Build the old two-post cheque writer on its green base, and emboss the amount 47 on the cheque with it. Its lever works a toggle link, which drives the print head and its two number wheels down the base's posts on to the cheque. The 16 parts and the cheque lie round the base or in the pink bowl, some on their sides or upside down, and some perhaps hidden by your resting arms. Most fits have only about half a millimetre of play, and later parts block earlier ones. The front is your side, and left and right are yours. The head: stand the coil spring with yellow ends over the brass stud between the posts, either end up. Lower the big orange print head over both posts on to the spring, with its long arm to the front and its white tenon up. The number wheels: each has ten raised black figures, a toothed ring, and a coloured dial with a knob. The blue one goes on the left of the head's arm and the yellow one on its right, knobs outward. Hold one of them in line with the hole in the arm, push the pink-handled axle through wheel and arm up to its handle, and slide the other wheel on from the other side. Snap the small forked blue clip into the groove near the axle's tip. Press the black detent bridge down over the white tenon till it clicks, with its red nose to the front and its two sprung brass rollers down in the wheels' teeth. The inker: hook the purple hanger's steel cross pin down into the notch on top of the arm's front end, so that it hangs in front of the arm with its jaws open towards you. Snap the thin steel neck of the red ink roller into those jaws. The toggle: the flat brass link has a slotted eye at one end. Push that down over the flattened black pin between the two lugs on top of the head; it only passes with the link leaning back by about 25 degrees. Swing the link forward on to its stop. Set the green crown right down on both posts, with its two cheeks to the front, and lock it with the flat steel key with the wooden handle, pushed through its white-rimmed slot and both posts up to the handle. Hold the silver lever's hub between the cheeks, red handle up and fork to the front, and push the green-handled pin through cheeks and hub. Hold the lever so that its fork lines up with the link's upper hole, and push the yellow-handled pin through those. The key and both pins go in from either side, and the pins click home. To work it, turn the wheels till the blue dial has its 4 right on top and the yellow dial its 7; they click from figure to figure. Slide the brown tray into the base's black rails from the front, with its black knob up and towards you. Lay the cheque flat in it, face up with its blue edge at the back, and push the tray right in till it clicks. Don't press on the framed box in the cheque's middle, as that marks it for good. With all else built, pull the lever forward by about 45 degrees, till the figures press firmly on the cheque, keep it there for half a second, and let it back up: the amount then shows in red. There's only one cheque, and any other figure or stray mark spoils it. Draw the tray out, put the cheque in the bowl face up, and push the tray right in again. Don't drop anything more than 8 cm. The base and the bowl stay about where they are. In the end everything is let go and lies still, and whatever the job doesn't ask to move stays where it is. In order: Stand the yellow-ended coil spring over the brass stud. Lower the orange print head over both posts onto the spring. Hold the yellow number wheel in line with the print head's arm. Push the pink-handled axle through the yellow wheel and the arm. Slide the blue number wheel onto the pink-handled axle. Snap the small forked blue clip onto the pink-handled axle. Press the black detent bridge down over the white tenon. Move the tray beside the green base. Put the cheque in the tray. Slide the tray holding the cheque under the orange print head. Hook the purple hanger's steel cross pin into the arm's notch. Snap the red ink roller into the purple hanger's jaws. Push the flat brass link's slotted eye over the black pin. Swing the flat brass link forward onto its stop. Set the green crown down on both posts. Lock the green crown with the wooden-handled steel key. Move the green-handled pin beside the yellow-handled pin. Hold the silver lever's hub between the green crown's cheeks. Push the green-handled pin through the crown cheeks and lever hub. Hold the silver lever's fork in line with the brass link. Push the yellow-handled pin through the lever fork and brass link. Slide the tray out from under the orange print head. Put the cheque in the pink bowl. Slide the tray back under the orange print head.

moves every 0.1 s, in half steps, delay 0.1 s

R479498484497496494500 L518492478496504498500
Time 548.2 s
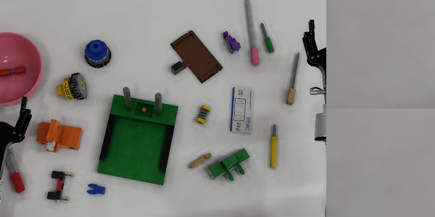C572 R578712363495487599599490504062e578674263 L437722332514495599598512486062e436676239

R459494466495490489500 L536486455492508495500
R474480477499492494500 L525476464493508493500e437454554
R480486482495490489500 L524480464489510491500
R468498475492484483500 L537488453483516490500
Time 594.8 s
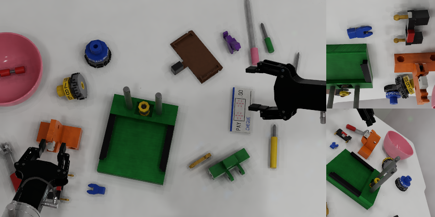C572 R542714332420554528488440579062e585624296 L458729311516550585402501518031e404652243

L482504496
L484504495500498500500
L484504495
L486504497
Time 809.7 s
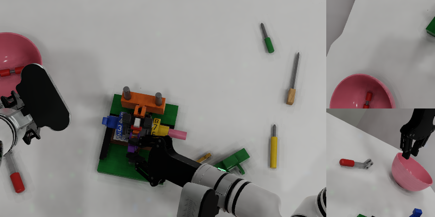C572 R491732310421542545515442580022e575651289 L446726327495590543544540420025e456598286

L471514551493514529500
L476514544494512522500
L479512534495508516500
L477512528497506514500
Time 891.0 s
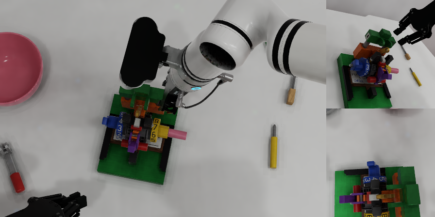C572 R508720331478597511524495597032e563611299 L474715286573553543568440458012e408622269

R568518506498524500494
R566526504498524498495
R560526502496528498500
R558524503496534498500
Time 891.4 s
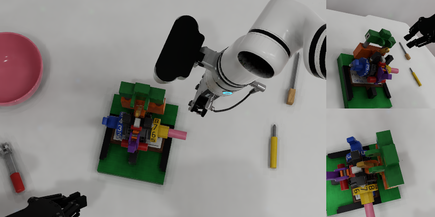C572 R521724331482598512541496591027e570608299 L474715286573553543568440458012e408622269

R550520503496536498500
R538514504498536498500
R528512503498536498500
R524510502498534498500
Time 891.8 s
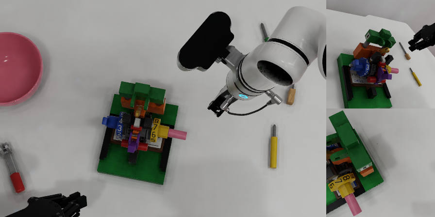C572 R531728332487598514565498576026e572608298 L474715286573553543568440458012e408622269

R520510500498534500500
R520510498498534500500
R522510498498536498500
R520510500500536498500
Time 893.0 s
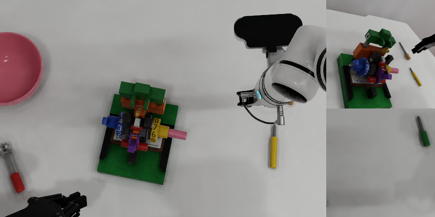C572 R549735333501598519600498504026e564606298 L474715286573553543568440458012e408622269

R545522496500522498500
R532518499500516500500
R530516501502512502500
R534516499502512500500
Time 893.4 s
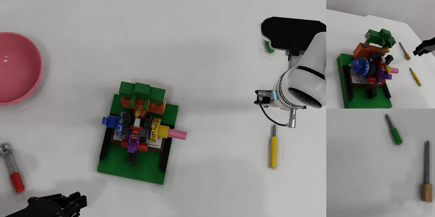C572 R558739333504598520599498488026e565608299 L474715286573553543568440458012e408622269

R526510498500510500500
R516510498500506500500
R516508500500506500500
R514506499500506500500
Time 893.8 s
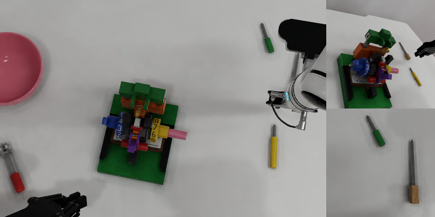C572 R563741333505598520598498482026e567610299 L474715286573553543568440458012e408622269

R512506499
R514506501500506500500
R516506502
R510504501e494502499
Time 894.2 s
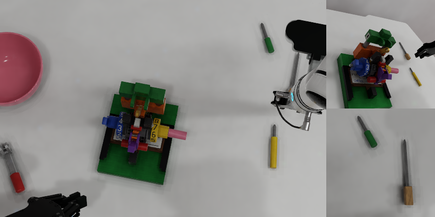C572 R566742333506598520598498478026e568611299 L474715286573553543568440458012e408622269

Re490500501
R494500501
R494500501
R498500500
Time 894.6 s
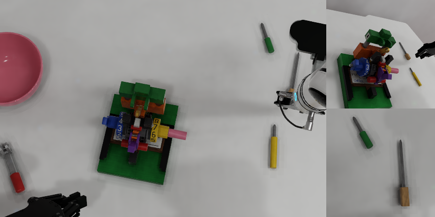C572 R567742333506598519597498477026e567612299 L474715286573553543568440458012e408622269

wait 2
R502516516
R505530529500500498500
R510534523
R507524507
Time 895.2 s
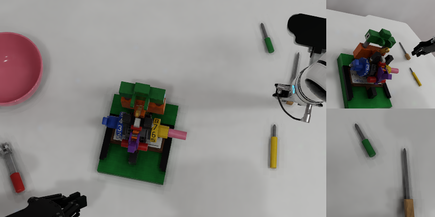C572 R567745338507598520598498478026e569616299 L474715286573553543568440458012e408622269

R504522504
R502524504
R502524502
R502520500
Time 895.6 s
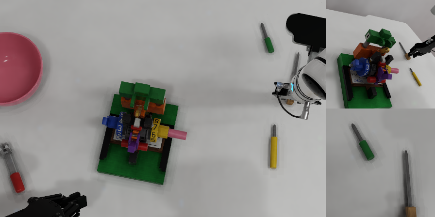C572 R568750340507598520597498478026e571622299 L474715286573553543568440458012e408622269

R502518500
R500512498
R500512498
R500514500
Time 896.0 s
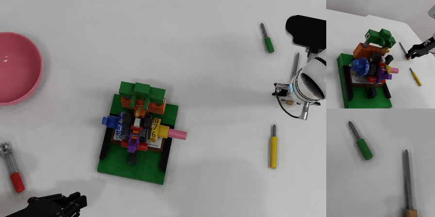C572 R568752341507598520597498477026e571625299 L474715286573553543568440458012e408622269

R500516498
R500510496500502500474
R498504498500502500474
R498502498500500500486
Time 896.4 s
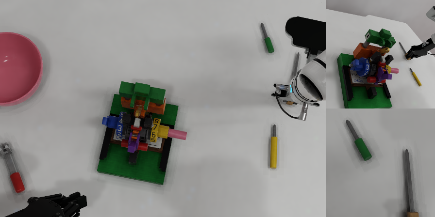C572 R569754341507598520597498476013e572628298 L474715286573553543568440458012e408622269

R496500500500498500490
R496500500500498500490
R498500500500500500490
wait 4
R496476498
R496452498
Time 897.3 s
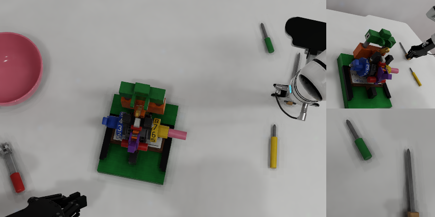C572 R568754340507598520597498476011e571626298 L474715286573553543568440458012e408622269

R468436495500492504490
R441434484497484508490
R432444479495478514490
R441454484495476516490
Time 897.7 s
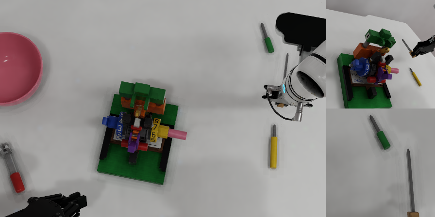C572 R559743336501599517599502485011e571615299 L474715286573553543568440458012e408622269

R467470487495484512490
R493488493500450498490
R504498498505410486490
R506500499507398485490
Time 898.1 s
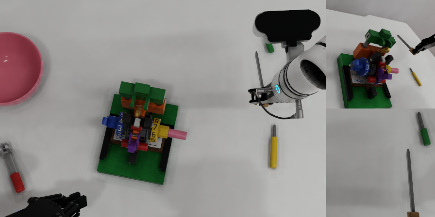C572 R552738334493599514598504519011e577612298 L474715286573553543568440458012e408622269

R508500499507396485490
R510502499508398483490
R508502499508398483490
R481486488502430500490
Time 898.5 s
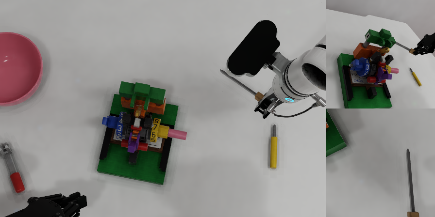C572 R552738334493599515554491584011e581614297 L474715286573553543568440458012e408622269

R460472478493466515490
R454466478493480515490
R462470480495488512490
R463474482497488510490
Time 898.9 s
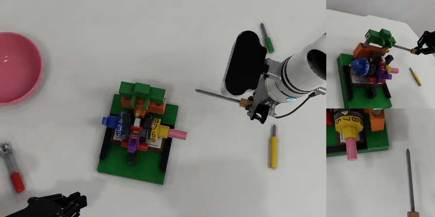C572 R544732330482598509527496596011e586614296 L474715286573553543568440458012e408622269

R471480487497492508490
R487490491498496504490
R486492495500498502490
R484492495
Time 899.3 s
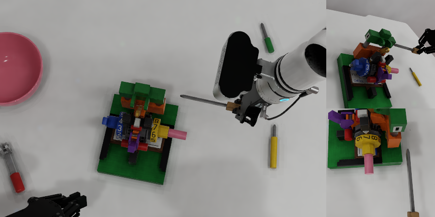C572 R538729328477597506522499598011e587613296 L474715286573553543568440458012e408622269

R482490498500496502490
R484492500
R486496497
R486496497500498502490
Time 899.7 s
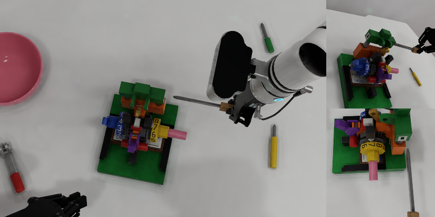C572 R535727327476597506521499598011e586613296 L474715286573553543568440458012e408622269

R486494497
R486494497
R492498497
hold
